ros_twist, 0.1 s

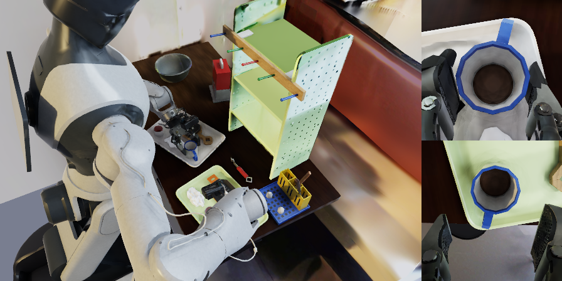R 231 -335 98, 0 34 -94, 100 -1 0, 77. L 285 41 38, 19 -80 -57, -97 -24 0, 58. Camera -40 -735 1077, 31 57 -76, 88 -47 0

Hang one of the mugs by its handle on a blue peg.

right_twist: {linear: {x: 0.000, y: 0.000, z: 0.000}, angular: {x: 0.00, y: 0.00, z: 0.00}}
right_gripper: {position: 0.078}
left_twist: {linear: {x: -0.004, y: 0.011, z: 0.033}, angular: {x: 0.00, y: 0.00, z: 0.00}}
left_gripper: {position: 0.018}
